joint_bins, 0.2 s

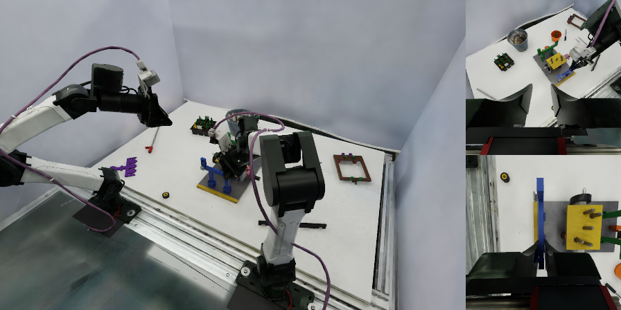R joints 37 90 59 -27 -34 -43, 240 -26 98, 0 71 -70, 100 0 0, 10. L joints -30 39 56 -38 2 3, 214 177 292, 79 -50 -36, -54 -84 -3, 44. Camera -290 -340 692, 68 37 -63, 47 -88 -1

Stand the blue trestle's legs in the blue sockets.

128 127 127 129 128 128 86 128 128 128 128 128 128 128
